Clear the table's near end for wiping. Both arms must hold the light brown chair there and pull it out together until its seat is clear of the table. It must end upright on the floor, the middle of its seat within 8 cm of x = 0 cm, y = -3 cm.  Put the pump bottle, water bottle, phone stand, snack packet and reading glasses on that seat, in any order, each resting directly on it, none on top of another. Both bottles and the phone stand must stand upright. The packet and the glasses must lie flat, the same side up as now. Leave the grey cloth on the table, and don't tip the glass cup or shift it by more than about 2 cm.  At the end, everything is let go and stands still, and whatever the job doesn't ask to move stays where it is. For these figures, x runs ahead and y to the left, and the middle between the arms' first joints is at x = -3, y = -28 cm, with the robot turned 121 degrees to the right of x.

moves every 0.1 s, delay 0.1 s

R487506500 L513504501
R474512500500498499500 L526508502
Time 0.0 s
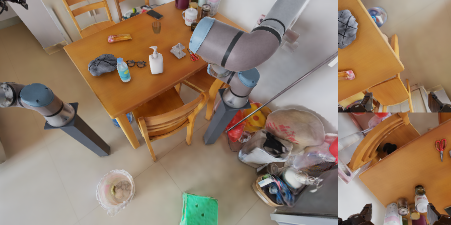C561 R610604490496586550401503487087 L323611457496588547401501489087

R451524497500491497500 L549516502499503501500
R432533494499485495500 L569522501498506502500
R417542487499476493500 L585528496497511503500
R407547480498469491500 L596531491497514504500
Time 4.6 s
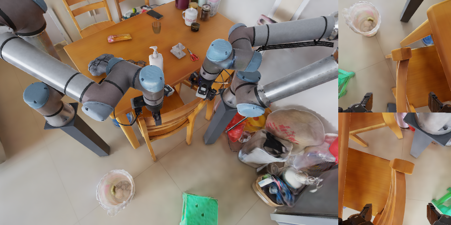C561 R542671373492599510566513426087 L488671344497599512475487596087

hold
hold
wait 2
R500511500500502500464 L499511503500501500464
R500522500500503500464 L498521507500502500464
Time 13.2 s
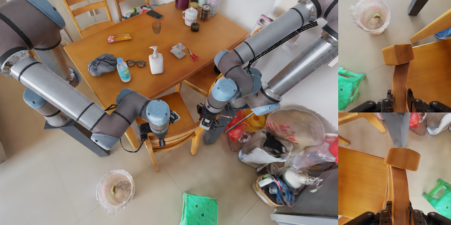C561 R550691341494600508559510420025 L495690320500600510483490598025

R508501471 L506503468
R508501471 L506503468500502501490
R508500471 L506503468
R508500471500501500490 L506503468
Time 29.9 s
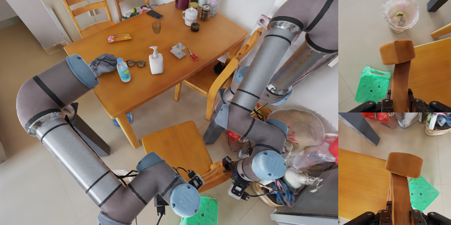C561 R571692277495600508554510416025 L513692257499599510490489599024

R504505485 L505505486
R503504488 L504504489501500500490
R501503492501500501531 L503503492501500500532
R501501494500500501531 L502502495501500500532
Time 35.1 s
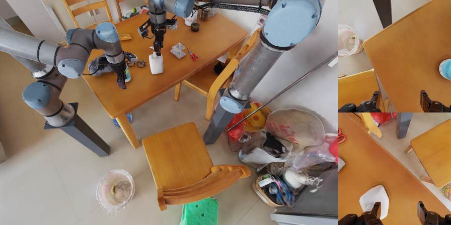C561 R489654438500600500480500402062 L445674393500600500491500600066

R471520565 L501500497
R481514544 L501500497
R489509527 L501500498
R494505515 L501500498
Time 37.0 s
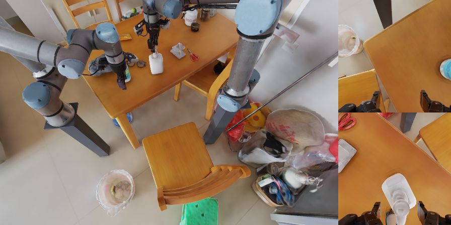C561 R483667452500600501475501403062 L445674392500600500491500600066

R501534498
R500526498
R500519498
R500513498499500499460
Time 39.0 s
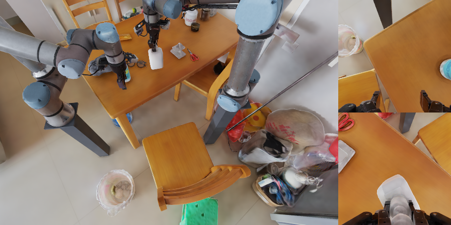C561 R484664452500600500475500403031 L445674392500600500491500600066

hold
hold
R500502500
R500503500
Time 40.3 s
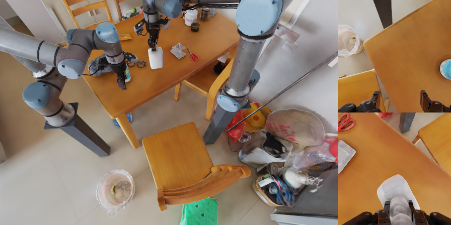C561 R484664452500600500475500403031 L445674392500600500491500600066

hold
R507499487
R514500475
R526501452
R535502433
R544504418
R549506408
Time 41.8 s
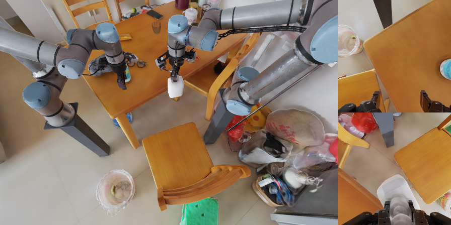C561 R517671392500600501475501403031 L445674392500600500491500600066

R555531401
R555534402
R554539404
R554543405
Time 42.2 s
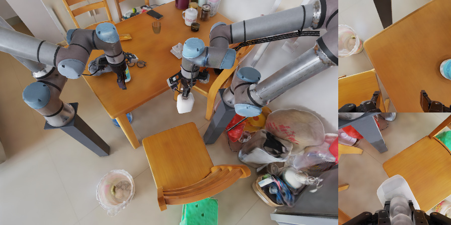C561 R530678368500600502475502403031 L445674392500600500491500600066

R552550408
R551555410501500500490
R549564415
R547570419
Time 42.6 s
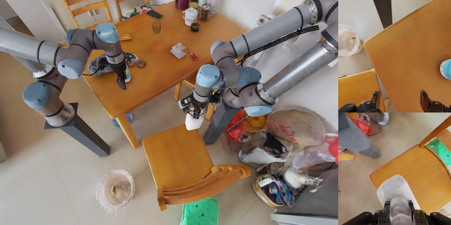C561 R542691347499600502475502403031 L445674392500600500491500600066

R544579426
R541586432501500501490
R535595442
R531601451
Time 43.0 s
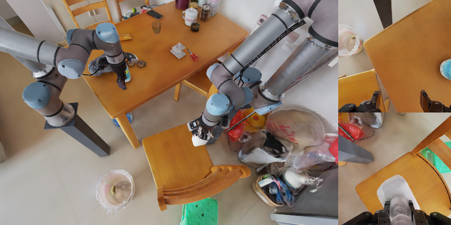C561 R552710329499600503475503403031 L445674392500600500491500600066

R524605463
R519607473
R513599484
R509591491
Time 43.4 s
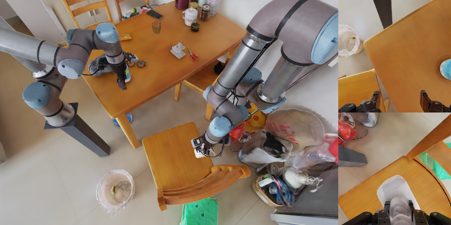C561 R558735320499600503475503403031 L445674392500600500491500600066

R506575496
R503562498
R502548499
R501538499
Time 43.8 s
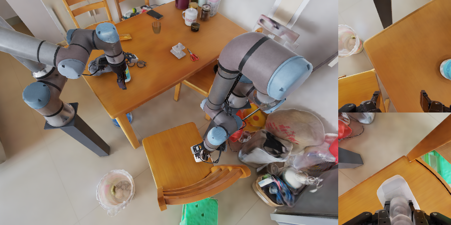C561 R559752319499600504475503403031 L445674392500600500491500600066

R500526500
R500516500
R500509500500499500528
R500505500500499500528
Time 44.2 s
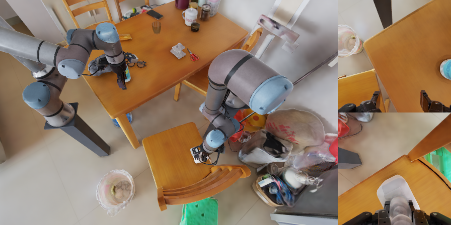C561 R559758319499600504475503403031 L445674392500600500491500600066

R500502499500499500528
R500501499500500500528
R500500499500500500526
R500500500500500500511
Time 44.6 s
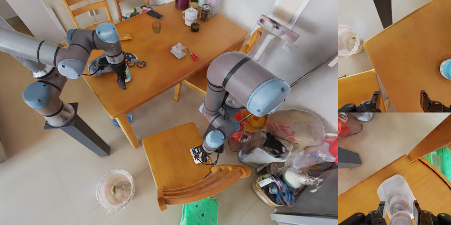C561 R559759319499600504475503403059 L445674392500600500491500600066

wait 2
R500486500 L498488508
R500473499 L496476515
R501454499 L491460535
R501440498 L486448553
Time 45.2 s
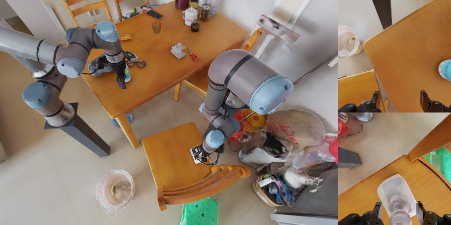C561 R559756319499600504475503403058 L444671394499600500491500600066

R499431507500499500529 L479456574
R496425516500497500529 L473467589
R490427539500493500529 L469487595
R484430558499490500529 L468503597
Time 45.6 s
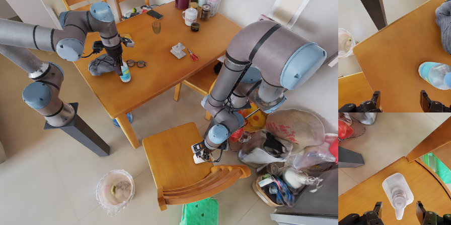C561 R558739321499600504477503403067 L439661412500600500491500600066

R479442578499486499520 L472512582
R475454591499483499505 L477515568
R473468599498481499500 L484512546
R472479604498480499500 L490508528
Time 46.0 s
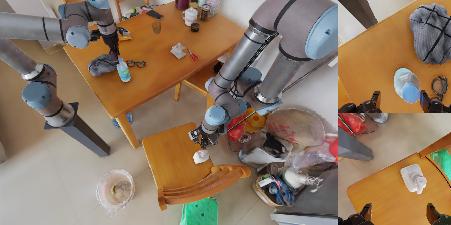C561 R552725339499600503489503401087 L432664430499600500491500600066

R472489607498481499500 L495504516
R472496608498482499500 L498502508
R473500604499485499500 L499501504
R474503599499488499500 L500500503
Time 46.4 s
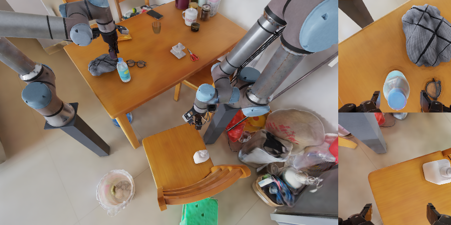C561 R544723365500600501505501400087 L430665434499600500491500600066

R479504582499492500500
R483503567499495500500
R490503545
R494502528
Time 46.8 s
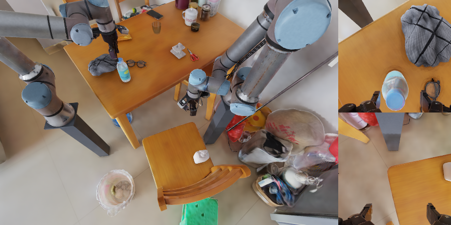C561 R538724385500600500511500401087 L430665434500600500491500600066

R496501515
R498500508
R498500504
R499500502
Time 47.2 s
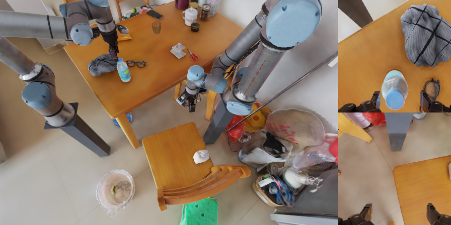C561 R537724387500600500512500401087 L431665434500600500491500600066

hold
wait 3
L507503497
L514507494
L514513494
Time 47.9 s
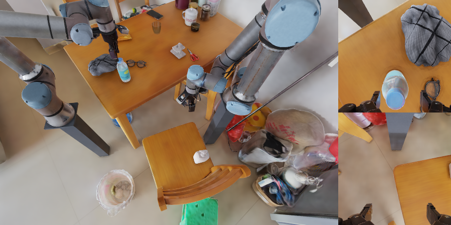C561 R537724388500600500512500401087 L431665434500600500491500600066

L512517496
L508520498
L503523499
L501520499
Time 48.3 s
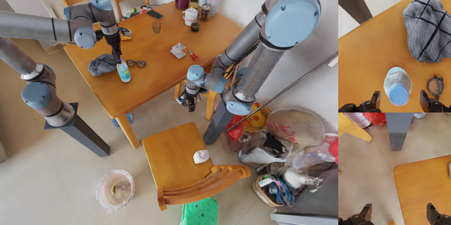C561 R537724387500600500512500401087 L434670433500600500491500600066

L500516499
L500511500500500500460
L500508500500500500460
L500505500500500500460
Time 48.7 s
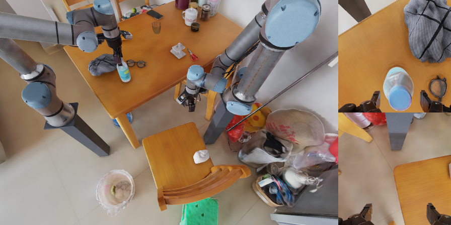C561 R537724387500600500512500401087 L434672433500600500491500600057

L500503500
L500502500500500500460
L500502500500500500464
L499499500500500500465
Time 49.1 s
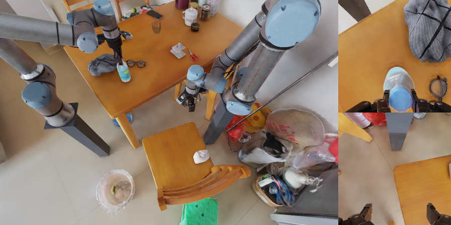C561 R537724387500600500512500401087 L434673433500600500491500600035

L499496500500500500465
L499483500
L499470500
L500460500
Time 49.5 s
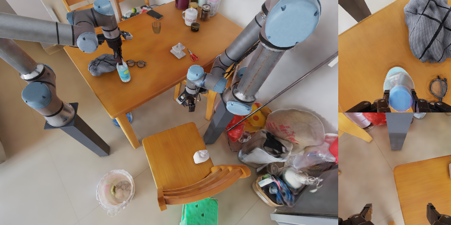C561 R537724387500600500512500401087 L434671433499600500491500600035

L501456500
L500465500
L500475500
L500485500
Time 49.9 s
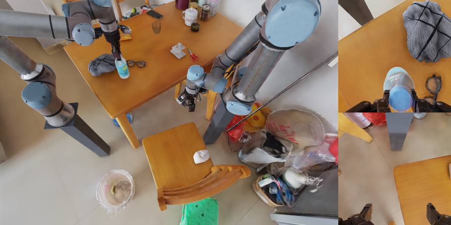C561 R537724387500600500512500401087 L434662433500600500491500600035

L500491500
L500495500
L501497500
hold
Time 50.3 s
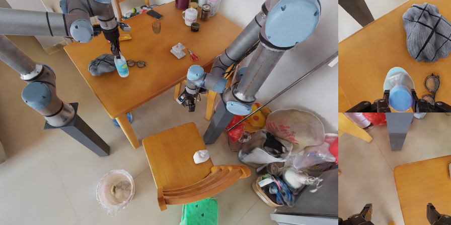C561 R537724387500600500512500401087 L434660433500600500491500600035

hold
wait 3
L505500487
L511500474
L520499451500499500490
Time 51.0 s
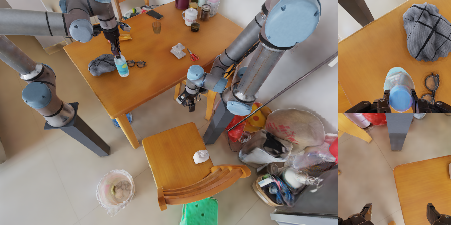C561 R537724387500600500512500401087 L435660432500600500491500600035

L528499431
L535500414500497500490
L539501403500497500490
L541503397500496501490
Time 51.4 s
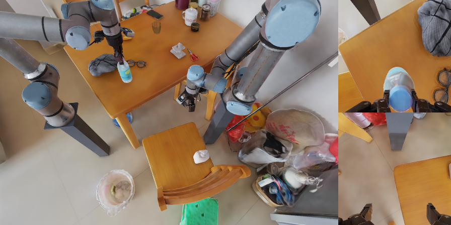C561 R537724387500600500512500401087 L443660415500600501489500599035

L542505394500495501490
L543508392501495501490
L544511391501494501490
L545514391501494500490
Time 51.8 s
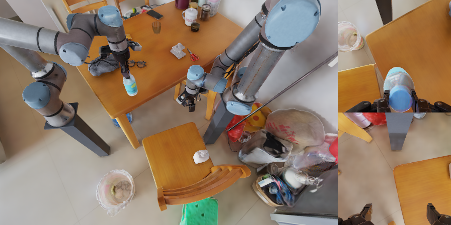C561 R537724387500600500512500401087 L454661390500600501485499599035

L544517392501494500490
L544522393501494500490
L544526393501494500490
L543532395501494500490
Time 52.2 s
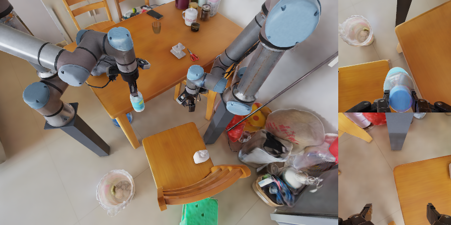C561 R537724387500600500512500401087 L466665365500600502480498598035

L543536396501493500490
L542543398501493500490
L541548400501493500490
L540556404501494500490
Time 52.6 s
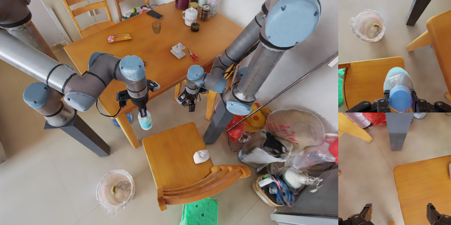C561 R537724387500600500512500401087 L477674340500600502475498597035

L538563407501494500490
L536572413501494500490
L533578418501495500490
L530587427500495500490
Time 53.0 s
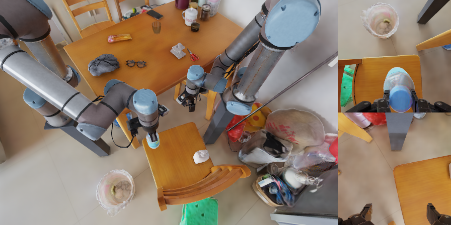C561 R537724387500600500512500401087 L488692316499600503469497595035

L527594434500495500490
L523601445500496501490
L519607453500496501490
L514609465
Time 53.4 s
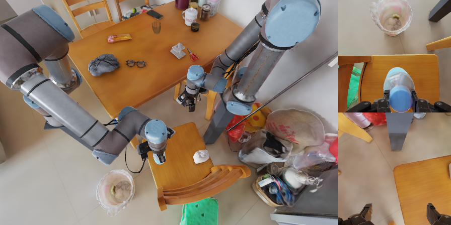C561 R537724387500600500512500401087 L493712303499600503466497594035

L510611474
L505602484
L503593491
L501577495
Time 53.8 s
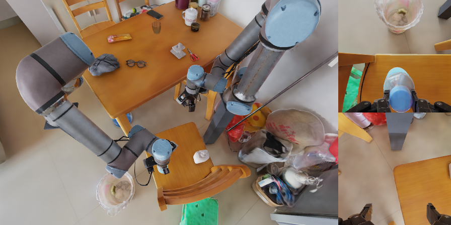C561 R537724387500600500512500401087 L496739297499600503465497594035

L500564498
L499550499
L499539500
L499527500
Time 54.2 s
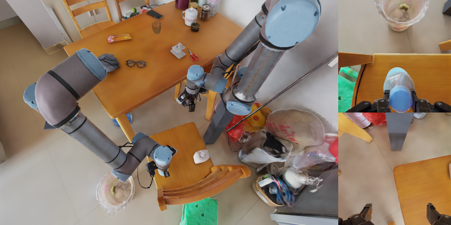C561 R537724387500600500512500401087 L496751297499600503465497594035

L499517500
L499510500500500500528
L500506500500500500528
L500504500500500500528
